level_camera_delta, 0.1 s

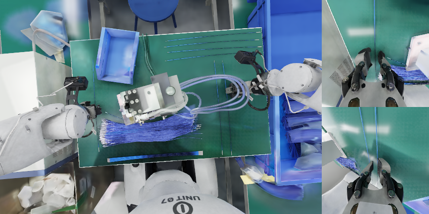R 258 731 64, -50 87 -4, 86 50 7, 11. L -256 733 -3, -1 99 17, 100 0 7, 18. Camera 750, 0 100 0, 100 0 0

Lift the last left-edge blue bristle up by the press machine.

R502497500499500500501 L501502500500500500499
